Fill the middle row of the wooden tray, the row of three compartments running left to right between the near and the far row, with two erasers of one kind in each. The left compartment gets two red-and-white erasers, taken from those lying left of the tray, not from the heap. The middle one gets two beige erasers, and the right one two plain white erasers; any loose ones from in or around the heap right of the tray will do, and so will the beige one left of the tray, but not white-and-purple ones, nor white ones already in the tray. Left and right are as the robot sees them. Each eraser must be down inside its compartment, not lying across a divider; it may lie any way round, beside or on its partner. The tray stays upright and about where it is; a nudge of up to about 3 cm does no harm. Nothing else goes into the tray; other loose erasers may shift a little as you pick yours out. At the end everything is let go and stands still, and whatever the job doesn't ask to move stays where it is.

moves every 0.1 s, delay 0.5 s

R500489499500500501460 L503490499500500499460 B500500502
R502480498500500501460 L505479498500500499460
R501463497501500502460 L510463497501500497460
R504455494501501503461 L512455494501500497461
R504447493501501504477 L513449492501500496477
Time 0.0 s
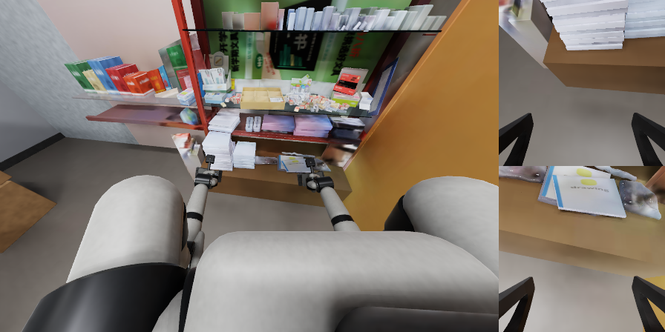C546 R586659383512569572598481502089e576602267 L444654386485565574598522501089e457601268

R503446493501500504491 L511447492501499497492e506503498
R502446494501499504500 L511446492501499497500e508502503
R502447494501500504500 L515446493501500496500
R502445496501500504500 L517446494501501495500
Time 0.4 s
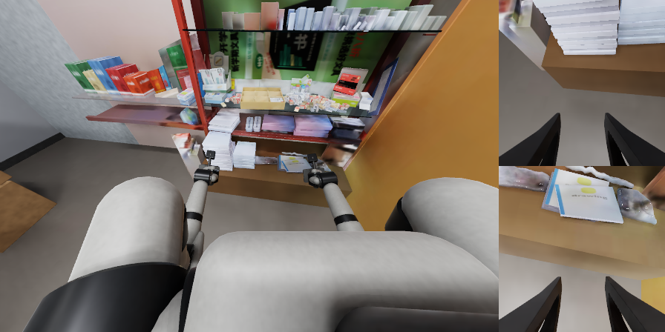C546 R586645382511568573599483501025e578602266 L449641385488565575598518500024e457602267

R500440498502500504500 L516442496502501495500
R500439498502500504500 L516439497503500496500
R500440498502499504500 L516440496502500496500
R500439498503499504500 L516440495502500496500
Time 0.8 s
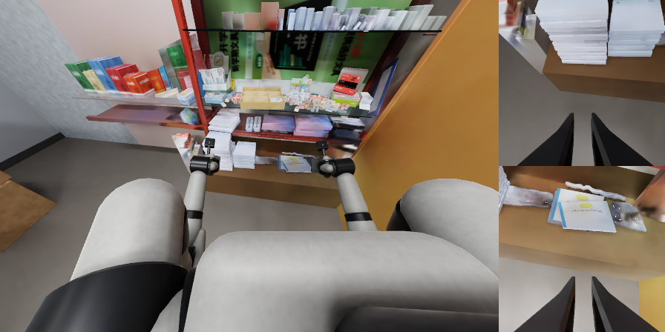C546 R587624379508568573599488500015e581601265 L454621381490566575599514501015e458602267

R500439498503500504500 L515440496505501496500
R498462500502499503500 L507461498502500499500
R501464498501500502500 L507464497502500498500
R502478497 L505474497498499499500
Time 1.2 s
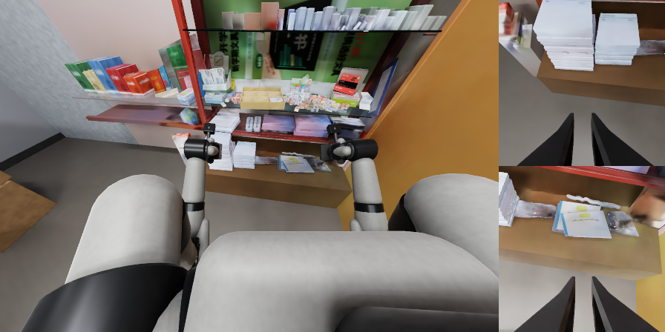C546 R588601377505567574600492500015e582597271 L460600378495566575600507500015e461600273

R502465497500500503500 L508467496501500498500
R501476497 L504475495498499499500
R503476498 L503476496
R502478498500501501500 L503478496
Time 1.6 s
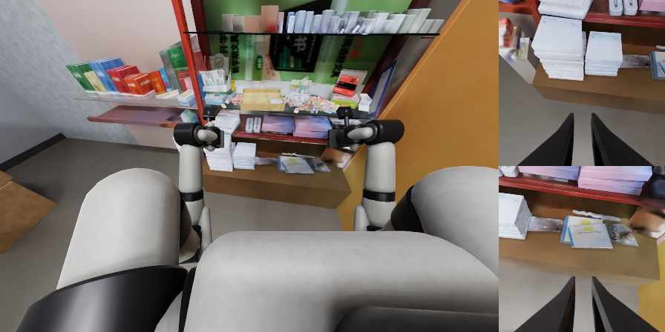C546 R583590377502565576600496501015e579596276 L460590377499563578600502500015e458600278

R502485498 L502483497
R501491500 L499491498
L497497499
L497499499
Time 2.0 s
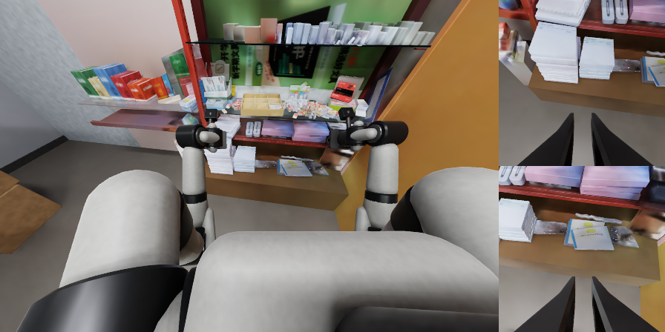C546 R586589375500564577600499500015e582596274 L466590375501563578600499499015e463600276

R502501499 L497499499
R502501499 L497499499
L498499499
L498499500
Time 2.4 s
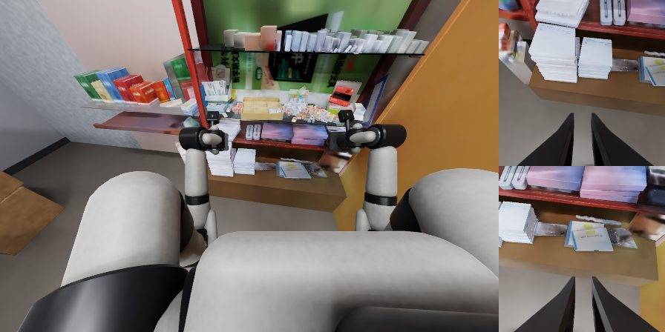C545 R586592376500564577600499501015e583597274 L467593376501564577600499500015e465602276

L499498500
hold
hold
hold
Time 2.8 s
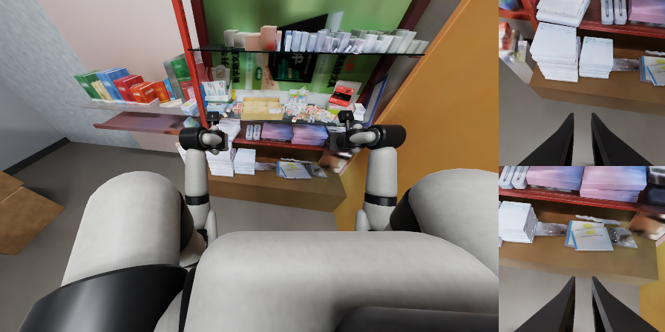C545 R586592376500565576600500501015e583598274 L467593375500564577600500500015e465602276

hold
B505501499
B510502498
B515504497
B518505497
B519505497
B519505497
B519505496
B519505496
B519505496
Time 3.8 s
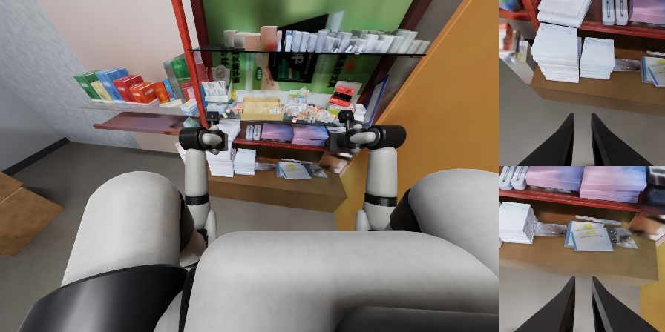C546 R587594375501565576600500500015e583599273 L468594375500564577600500500015e465603276

B519505497
B519505497
B519505496
B519506496
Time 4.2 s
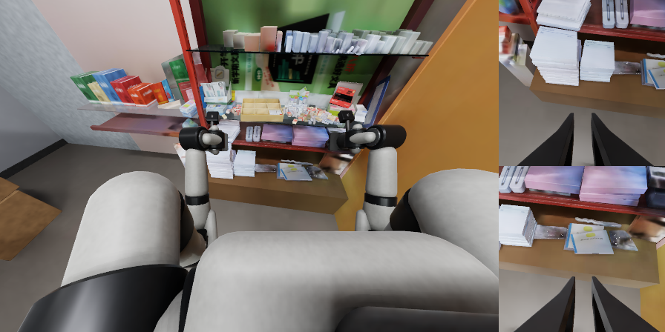C546 R586588376501565576600500499015e581593273 L467589377501564577600500499015e463597277

B519506496
B519506496
B519505497
B519505497
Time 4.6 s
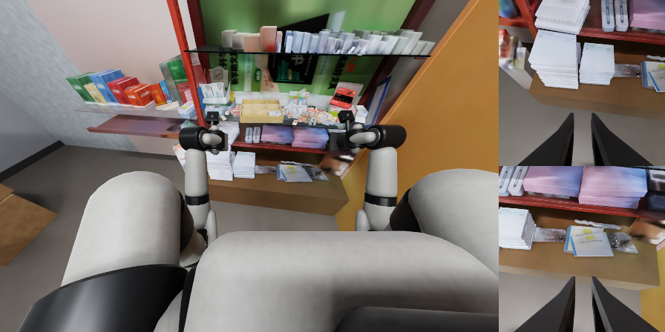C546 R583596372501565576600499499015e578601269 L464596373501564577600500499015e460605274

B519505496
B519505496
B519505496
B519505496
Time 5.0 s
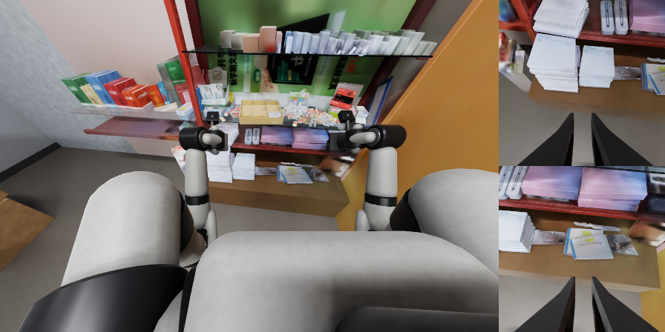C546 R584594381500565576600499500015e581599279 L465594380500564577600500500015e463603281

B519505497
B519505497
B519505496
B519505496
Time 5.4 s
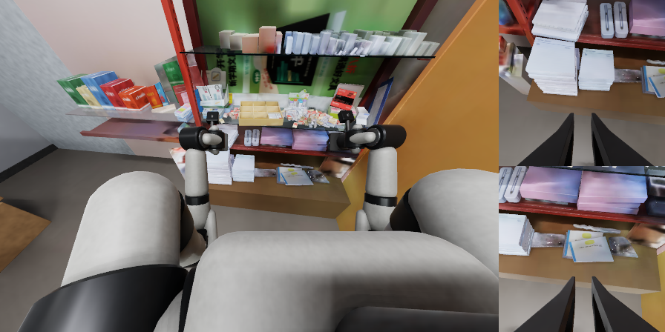C547 R588591376501565576600499500015e584596273 L469591376500564577600500500015e466600277

B519505496
B518506496
B518506497
B518506497
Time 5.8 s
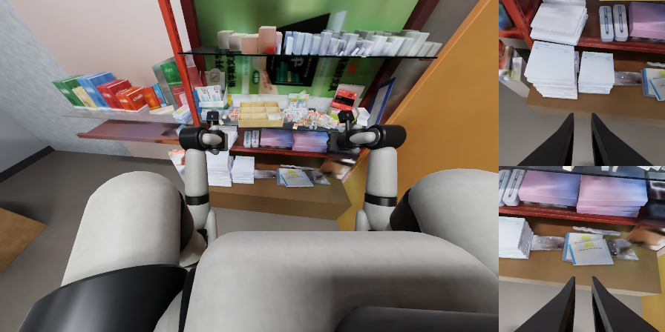C546 R589594375500565576600499500015e585599273 L470594375500564577600500500015e467603276

B519505496
B519505496
B519505496
B519505496
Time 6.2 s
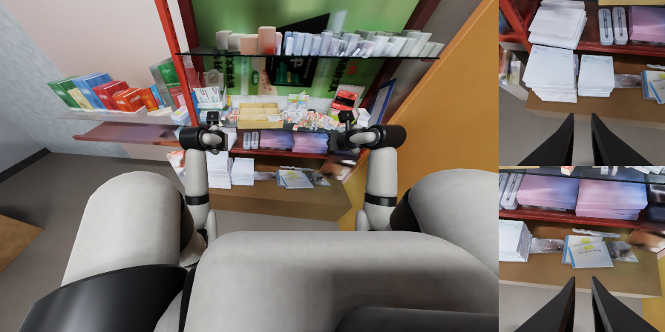C546 R587595372500565576600499500015e583600269 L468595371500564577600500500015e465604272

B519505497
B519505497
B519505497
B519505496
